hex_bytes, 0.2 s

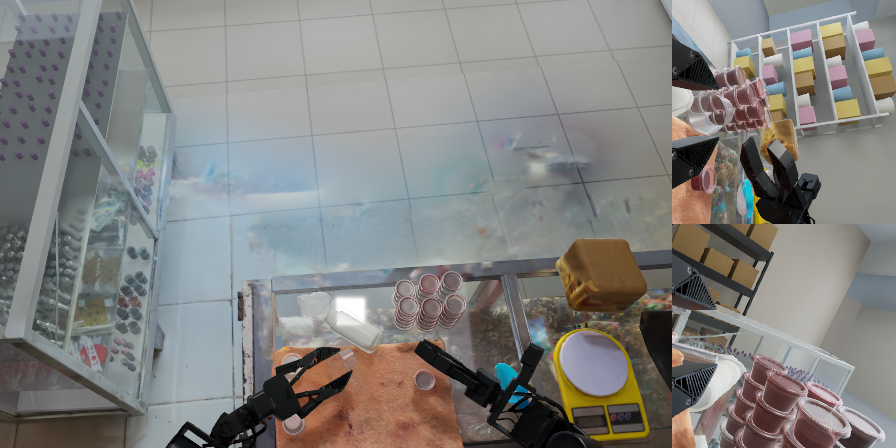R 189 1130 329, -81 5 58, 29 90 33, 49. L 24 1132 298, 86 6 51, 50 17 -85, 43. Camera 1258, 1 88 48, 100 -1 0

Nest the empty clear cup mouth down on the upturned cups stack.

6CA73F9C88CB6F39BF89C8008008008008008009D0
